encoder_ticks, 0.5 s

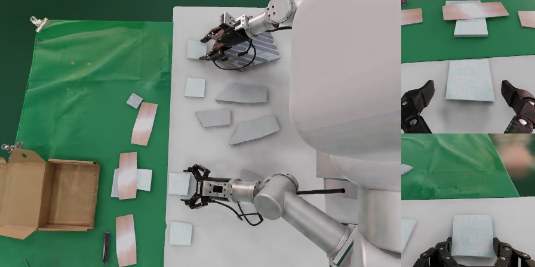R joints 0 32 -82 76 98 -18 21, 317 -423 14, 69 2 -72, 3 -100 0, 72. L joints -7 -10 120 -98 42 40 -144, 339 128 29, 69 1 -72, 0 -100 -1, 97. Camera 279 105 990, 2 -18 -98, -100 -9 0
2048,2415,1119,2909,3159,1845,2283,72,1963,1933,3413,933,2524,2500,412,97

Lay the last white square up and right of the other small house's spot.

2038,2425,1110,2928,3134,1867,2335,97,1774,1924,3425,1000,2367,2537,498,97
